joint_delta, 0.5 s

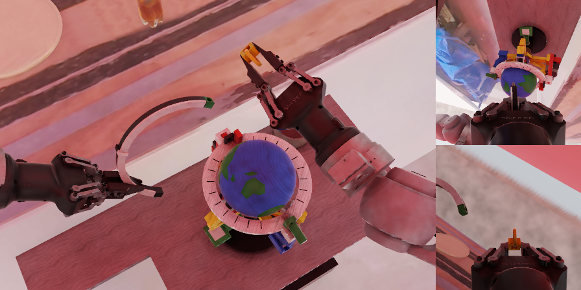R joints 17 39 -64 123 50 -6 24, 520 58 355, 67 74 6, 60 -59 54, 22. L joints 48 43 11 -130 78 -1 -44, 327 192 259, 34 -76 -56, 80 54 -26, 12. Camera 99 29 882, 45 8 -89, 18 -98 0

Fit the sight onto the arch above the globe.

R440449473467203741409478 L500500500500500500500488
